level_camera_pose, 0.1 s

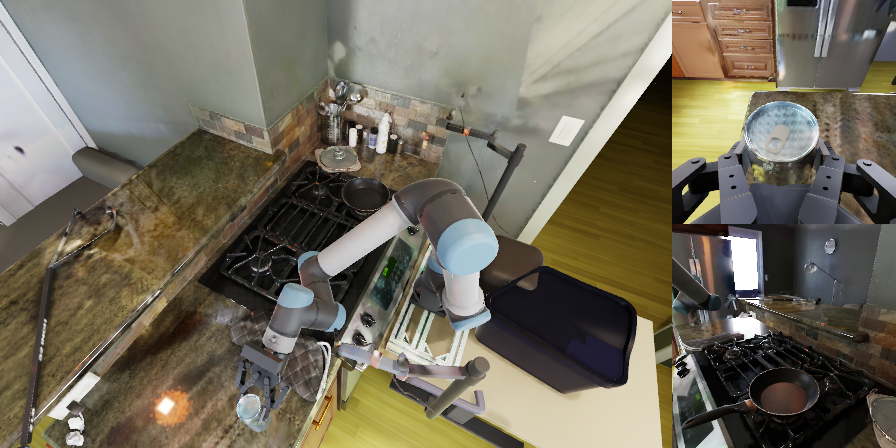R -196 874 174, -37 58 -73, -90 0 45, 53. Camera 1072, 0 76 65, 100 0 0
R451719294463558427410500545053

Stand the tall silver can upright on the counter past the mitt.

R453724291464558427411500545013
